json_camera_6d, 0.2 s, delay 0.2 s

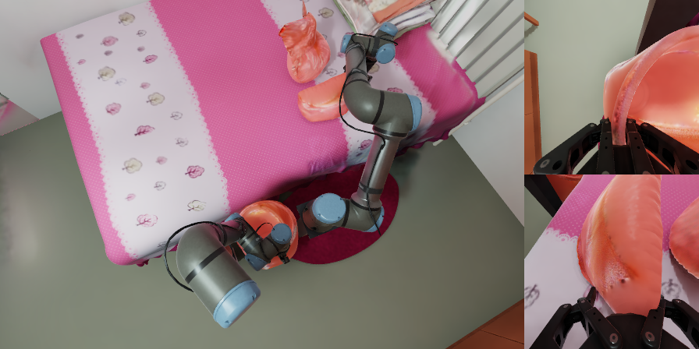R 448 -463 1448, -34 53 78, -62 -75 23, 88. L 77 366 1297, 0 49 87, -47 -77 43, 19. Camera 1296, 0 -29 -96
{"right": {"position": [0.448, -0.463, 1.448], "rotation": [-0.706, 0.409, -0.578, -0.624, -0.746, 0.234], "gripper": 0.088}, "left": {"position": [0.077, 0.366, 1.297], "rotation": [-0.883, 0.407, -0.234, -0.470, -0.770, 0.432], "gripper": 0.019}}

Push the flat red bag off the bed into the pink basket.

{"right": {"position": [0.414, -0.393, 1.425], "rotation": [-0.805, 0.230, -0.547, -0.431, -0.860, 0.273], "gripper": 0.087}, "left": {"position": [0.077, 0.366, 1.297], "rotation": [-0.883, 0.407, -0.235, -0.470, -0.769, 0.433], "gripper": 0.000}}
